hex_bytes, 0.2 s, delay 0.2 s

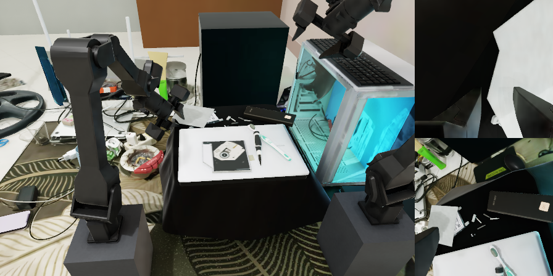R 266 233 707, -33 74 58, 86 49 -14, 86. L -98 497 754, 45 77 45, 54 -64 55, 23. Camera 518, -1 60 80, 100 1 0

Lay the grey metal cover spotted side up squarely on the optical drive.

79C7B67F481B7878A50008008087FC7ED81080FFFF
